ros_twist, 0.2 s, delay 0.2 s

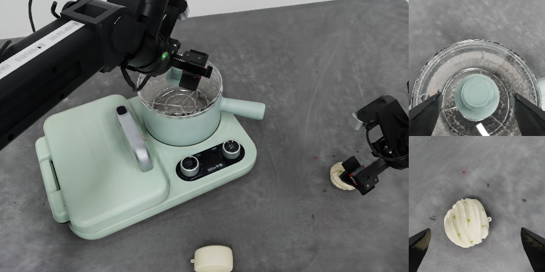R 265 -315 56, 35 18 -92, 42 -91 -1, 87. L 437 -4 187, 51 -36 -78, -57 -82 0, 65. Camera -41 33 620, 60 -11 -79, -18 -98 0

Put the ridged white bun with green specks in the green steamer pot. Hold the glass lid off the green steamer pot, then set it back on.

right_twist: {linear: {x: 0.021, y: 0.009, z: -0.047}, angular: {x: 0.00, y: 0.00, z: 0.00}}
right_gripper: {position: 0.086}
left_twist: {linear: {x: -0.001, y: 0.001, z: 0.004}, angular: {x: 0.00, y: 0.00, z: 0.00}}
left_gripper: {position: 0.065}
